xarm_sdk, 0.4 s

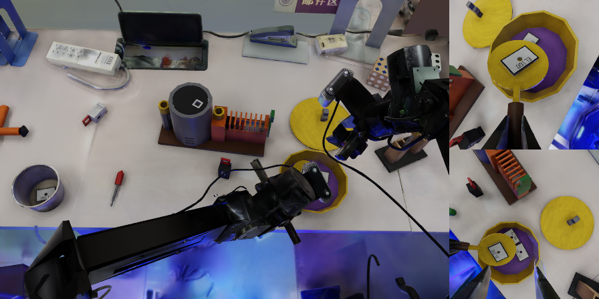R 357 -218 223, 33 37 -87, 75 -66 0, 42. L 277 -125 117, 53 -38 -76, -83 -44 -35, 16. Camera -11 8 840, 47 -2 -88, -2 -100 1
right.set_servo_cartesian([356.7, -217.7, 223.3, 179.7, -29.8, 48.8])
right.set_gripper_position(403)
left.set_servo_cartesian([277.5, -125.4, 117.2, -155.2, -33.2, -76.1])
left.set_gripper_position(153)

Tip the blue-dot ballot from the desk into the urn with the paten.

right.set_servo_cartesian([356.5, -219.9, 228.7, 179.6, -30.0, 49.5])
right.set_gripper_position(414)
left.set_servo_cartesian([279.0, -124.5, 124.9, -149.2, -25.1, -78.0])
left.set_gripper_position(0)
